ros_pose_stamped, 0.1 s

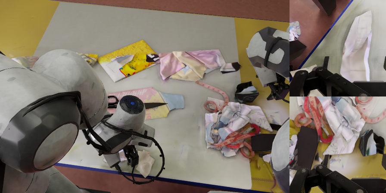R 455 -349 219, 0 0 -100, 95 31 0, 88. L 219 118 19, -11 12 -99, 78 63 -1, 88. Camera -75 -4 968, 50 7 -86, 14 -99 0
right_pose: {position: {x: 0.4546, y: -0.3488, z: 0.2191}, orientation: {x: 0.586, y: 0.810, z: 0.000, w: 0.000}}
right_gripper: {position: 0.0884}
left_pose: {position: {x: 0.2193, y: 0.1176, z: 0.0185}, orientation: {x: -0.431, y: -0.899, z: -0.028, w: 0.075}}
left_gripper: {position: 0.0884}

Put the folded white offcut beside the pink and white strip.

right_pose: {position: {x: 0.4545, y: -0.3488, z: 0.2190}, orientation: {x: 0.586, y: 0.811, z: 0.000, w: 0.000}}
right_gripper: {position: 0.0880}
left_pose: {position: {x: 0.2208, y: 0.1176, z: 0.0105}, orientation: {x: -0.426, y: -0.901, z: -0.035, w: 0.079}}
left_gripper: {position: 0.0881}
